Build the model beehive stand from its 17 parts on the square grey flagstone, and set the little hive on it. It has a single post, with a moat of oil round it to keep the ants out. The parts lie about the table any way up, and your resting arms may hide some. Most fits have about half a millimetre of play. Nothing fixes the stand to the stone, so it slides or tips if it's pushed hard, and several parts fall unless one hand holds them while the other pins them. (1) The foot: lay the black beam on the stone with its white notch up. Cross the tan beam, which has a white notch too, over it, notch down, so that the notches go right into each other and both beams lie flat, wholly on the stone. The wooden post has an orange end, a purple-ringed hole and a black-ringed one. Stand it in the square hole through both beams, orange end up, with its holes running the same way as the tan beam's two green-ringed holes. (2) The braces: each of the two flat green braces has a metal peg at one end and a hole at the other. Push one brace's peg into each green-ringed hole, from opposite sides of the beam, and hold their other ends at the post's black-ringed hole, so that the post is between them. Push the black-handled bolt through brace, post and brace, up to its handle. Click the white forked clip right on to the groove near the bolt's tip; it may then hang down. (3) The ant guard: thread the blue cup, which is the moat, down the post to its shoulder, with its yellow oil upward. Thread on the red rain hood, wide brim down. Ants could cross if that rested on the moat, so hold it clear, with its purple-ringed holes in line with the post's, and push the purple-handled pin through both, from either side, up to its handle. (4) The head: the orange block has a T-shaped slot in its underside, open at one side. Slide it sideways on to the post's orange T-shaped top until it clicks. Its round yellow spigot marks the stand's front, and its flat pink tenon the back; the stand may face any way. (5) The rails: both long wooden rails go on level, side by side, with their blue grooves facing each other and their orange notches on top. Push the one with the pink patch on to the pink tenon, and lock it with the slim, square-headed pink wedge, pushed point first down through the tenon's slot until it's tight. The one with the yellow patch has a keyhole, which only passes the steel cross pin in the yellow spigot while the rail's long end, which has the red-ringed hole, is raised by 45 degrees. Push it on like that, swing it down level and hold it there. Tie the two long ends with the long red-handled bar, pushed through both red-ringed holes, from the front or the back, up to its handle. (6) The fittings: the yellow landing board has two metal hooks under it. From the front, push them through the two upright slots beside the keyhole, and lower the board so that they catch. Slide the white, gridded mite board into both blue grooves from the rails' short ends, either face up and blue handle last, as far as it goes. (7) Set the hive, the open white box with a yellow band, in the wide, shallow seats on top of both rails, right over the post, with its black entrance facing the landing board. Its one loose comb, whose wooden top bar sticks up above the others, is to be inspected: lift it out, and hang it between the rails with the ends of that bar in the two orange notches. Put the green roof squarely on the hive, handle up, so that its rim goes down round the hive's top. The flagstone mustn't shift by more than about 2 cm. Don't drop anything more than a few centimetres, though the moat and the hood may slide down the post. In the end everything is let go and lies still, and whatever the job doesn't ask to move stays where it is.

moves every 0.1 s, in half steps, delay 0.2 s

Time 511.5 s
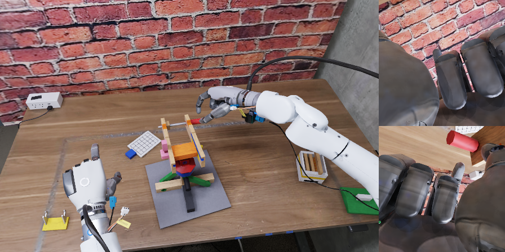C550 R510653393451586490518499402030e618625302 L442650342473574562439437549079e413641219

L457542489491480482500
L459540489492480485500
L451546488491478480500e547532483
L461538492492482485500e549530475
